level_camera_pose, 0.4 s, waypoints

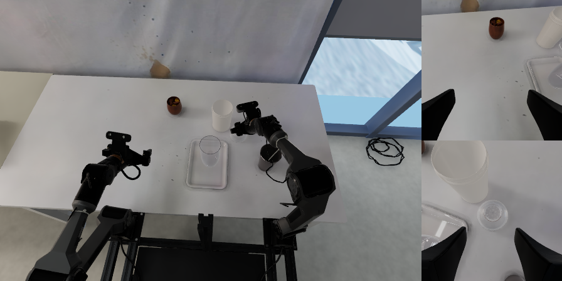R 149 814 540, -16 84 52, 96 1 28, 66. L -272 748 393, 15 69 71, 98 0 -20, 99. Camera 964, 0 87 50, 100 0 0
R537704385484584552596501528066 L432687348515569571598500480099

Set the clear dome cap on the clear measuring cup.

R535722398484584553596501527066
